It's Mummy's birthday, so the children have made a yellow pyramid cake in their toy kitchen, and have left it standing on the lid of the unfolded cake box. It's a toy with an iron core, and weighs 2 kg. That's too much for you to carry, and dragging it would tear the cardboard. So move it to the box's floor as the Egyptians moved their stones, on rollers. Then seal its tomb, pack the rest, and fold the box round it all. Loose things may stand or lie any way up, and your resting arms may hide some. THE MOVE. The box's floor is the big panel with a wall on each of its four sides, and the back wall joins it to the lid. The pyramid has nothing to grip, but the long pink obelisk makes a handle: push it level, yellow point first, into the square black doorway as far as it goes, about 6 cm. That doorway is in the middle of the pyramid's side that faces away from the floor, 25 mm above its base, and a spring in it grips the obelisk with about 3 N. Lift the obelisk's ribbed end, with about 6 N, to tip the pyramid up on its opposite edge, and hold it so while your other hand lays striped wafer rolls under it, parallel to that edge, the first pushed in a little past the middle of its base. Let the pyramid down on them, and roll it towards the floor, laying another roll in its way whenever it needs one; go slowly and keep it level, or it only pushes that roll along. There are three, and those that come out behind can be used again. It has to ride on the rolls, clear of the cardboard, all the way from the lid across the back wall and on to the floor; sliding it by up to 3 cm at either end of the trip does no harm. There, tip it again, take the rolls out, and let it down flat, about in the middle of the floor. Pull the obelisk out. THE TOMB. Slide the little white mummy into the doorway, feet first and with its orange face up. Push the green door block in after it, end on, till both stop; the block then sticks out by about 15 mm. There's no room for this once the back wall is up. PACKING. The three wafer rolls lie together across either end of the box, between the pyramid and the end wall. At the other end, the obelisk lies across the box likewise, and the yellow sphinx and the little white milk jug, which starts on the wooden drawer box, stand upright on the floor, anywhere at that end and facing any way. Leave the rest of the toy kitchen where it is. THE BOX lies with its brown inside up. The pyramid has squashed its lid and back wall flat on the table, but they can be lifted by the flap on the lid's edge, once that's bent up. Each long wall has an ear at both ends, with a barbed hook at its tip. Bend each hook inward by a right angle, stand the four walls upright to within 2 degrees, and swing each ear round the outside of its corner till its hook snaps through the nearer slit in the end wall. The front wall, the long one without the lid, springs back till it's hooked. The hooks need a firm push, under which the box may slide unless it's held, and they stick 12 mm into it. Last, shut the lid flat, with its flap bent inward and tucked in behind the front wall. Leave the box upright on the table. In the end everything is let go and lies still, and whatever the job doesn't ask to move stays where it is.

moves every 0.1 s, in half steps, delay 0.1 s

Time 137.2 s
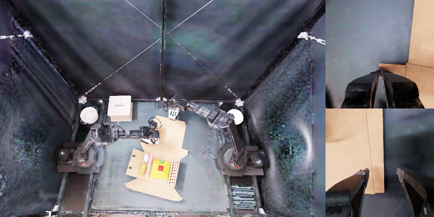C565 R527806373495599491524510596041 L470810330456589514413454520003

R498502477 L502494504
R500502479 L502496504
R498502477 L502496504
R498500480 L502496504
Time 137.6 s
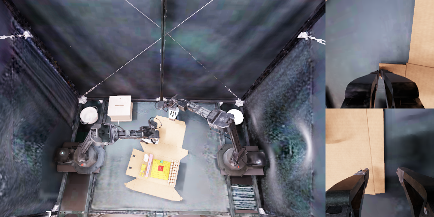C565 R527806372495599490524511596041 L470809330456589514413454519003

R498498487 L502496504
R496496492 L502496504
R498496496 L502498504
L502498504
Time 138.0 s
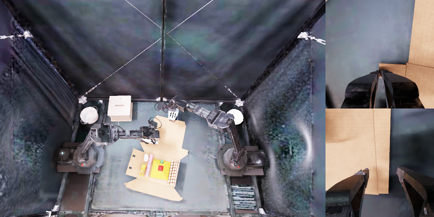C565 R527807370496599489524512596041 L470809330456589514413454519003

R500496500 L502498504
R499496502
R500496500 L502498504
R499496502
R499496502
R499496502
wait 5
R498508499 L501498498500502500515
R497518500 L500494497500504500515
R497524497 L501468483495518493511
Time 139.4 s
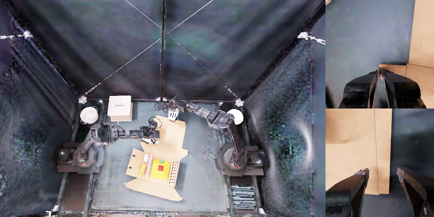C565 R527807370495599489523512596041 L470809332456589516413454519010

R501530496497498500500 L501446464492530488500
R502534494 L477446444490554481500
R502538494 L454460427487574476500
R506540492495502496500 L447478426487572476500
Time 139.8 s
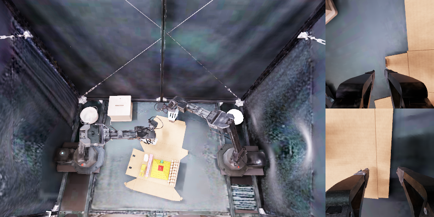C565 R526808370493599490522511597041 L468799329470593521416463540016

R506536492495500496500 L451490435487562481500
R505528491495500496500 L457504445488548487500
R505522488495500496500 L462510452489540491500
R503522481495500496500 L460516448489544488500
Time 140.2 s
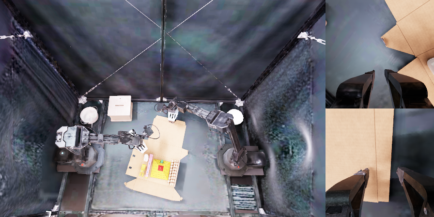C565 R526811370493599489522512597041 L460794322492597524432477570016

R502520479 L457518440487554484500
R500518479 L455522438486554486500
R500516482 L455524441488550487500
R500512484 L460528445488544490500
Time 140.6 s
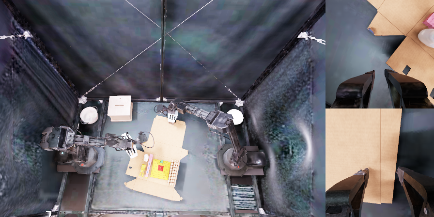C565 R526812368494599489521512597041 L454793316510598520456487589016

R499510486 L461532446488540490500
R500506484 L455546436484552484500
R500502482 L448554425481564479500
R498496480500502497500 L453564426481566479500
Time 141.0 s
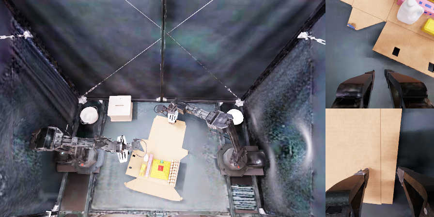C565 R526812368494599489522512597041 L447796310526596509485495599016

R497492479 L460570432483560480500
R497492479504500495500 L494564448489540491500
R495492478510498495500 L527554462496520499500
R495496478515498494500 L539542473499506507500
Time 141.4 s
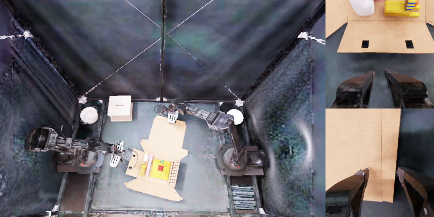C565 R526810367495600492523509597042 L444804302539592493520499598016

R494500479518498494500 L546524473498502509500
R492500478515498494500 L537502479498500509500
R494504476510498495500 L528486479498500509500
R494504479 L528468479498500506500
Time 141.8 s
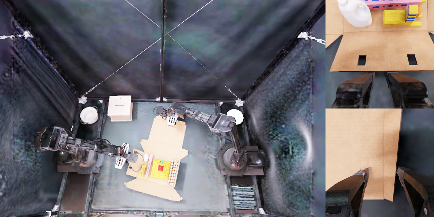C565 R526809366498600502523499597042 L451806301536593493522499598016

R494508479498502499500 L532456477
R496508481 L539458475
R498508487 L546464471
R502506494 L547480469493500502500
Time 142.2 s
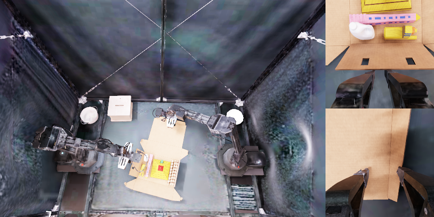C565 R524809363498600503522498598042 L457797300536593494522498598016

R506506500 L544492469493500502500
R506506500 L539502470493500502500
R504504501 L536506473495500503500
R502504501 L530510473495500503500
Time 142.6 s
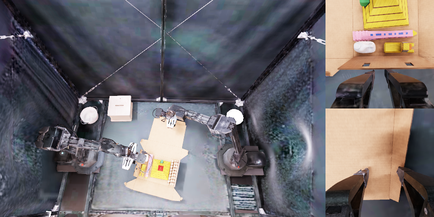C565 R525809363499600502522498597042 L464794298536593494522498597016

R502504501 L525512474495498503500
R502504501 L515514476495498503500
R502504501 L509514477495500503500
R502504501 L505514478495500503500
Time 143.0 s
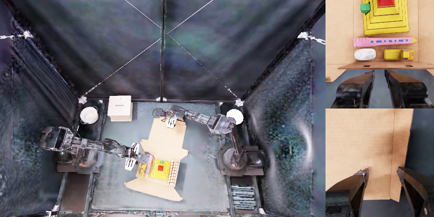C565 R525809363499600502523498597042 L467794297536593494521498598016

R502504501 L505514478495500503500
R501504498 L504514480495500503500
L502514479495500503500
L503510481
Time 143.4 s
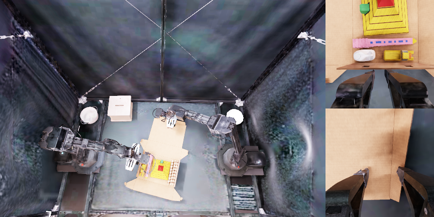C565 R525809363499600502523498597042 L468794297536593493521499598016

L500508487
L500504494
hold
hold
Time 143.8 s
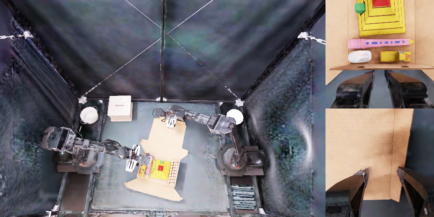C565 R525809363499600502523498597042 L468795295535593492522500598016

hold
R502486504 L470480495499488504531
R503472505 L441460492499474507531
R506474518 L438458474494450510519
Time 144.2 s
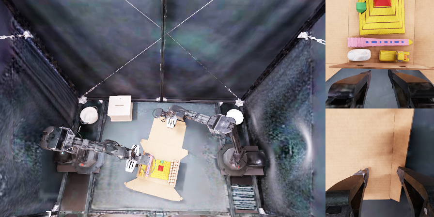C565 R525809363500600502523499597042 L466793294535593493515502599036

R504476535 L446472459488430514500
R501478543503500505500 L457488458488432514500
R500484540 L469490466491442511500
R495490525 L478492476494454508500
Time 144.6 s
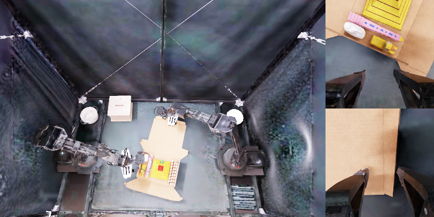C565 R527808366500600501524499597042 L458788285530595498474510596047

R491496511 L483494480494462508500
R489508504 L480496478494456508500
R490516502 L475498471492446512500
R490522502 L475502471492450512500
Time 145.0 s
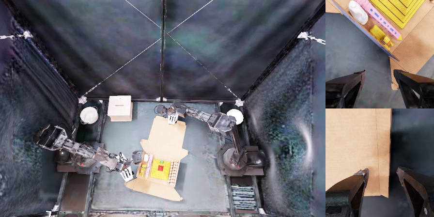C565 R527808368499600502524499597042 L456786279526596500446515583047

R494524498 L477506475494454510500
R495520490 L480510478494456510500
R496514483 L478512473494454510500
R494506479 L473524464491442514500
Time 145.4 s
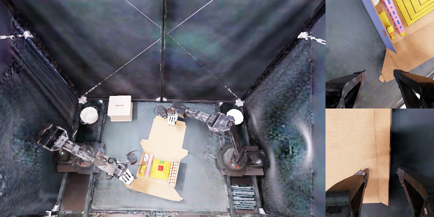C565 R527812368499600502524498597042 L453787272521598501422516561047

R491498477 L469534456489430517500
R491494479 L473544461490436515500
R491488482 L479548469492446512500
R491484482 L489554488498468509500
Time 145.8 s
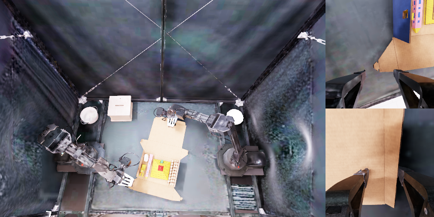C565 R526813366499600502524499597042 L451791263514599499404514523047

R490482481 L492560504503486505500
R487482481 L493552515506496505500
R487482481 L489542519506502505500
R487482481 L489526519506502505500
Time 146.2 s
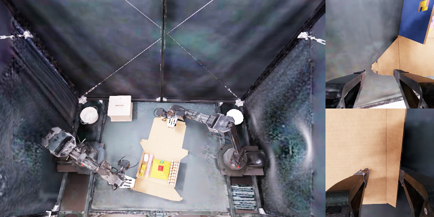C565 R527813365500600502525498597042 L452798260513599499402513513047

R489484483 L487518518506502505500
R487484484 L487512518506500505500
R487484484 L486512520506500505500
R487484484 L489510519506500505500
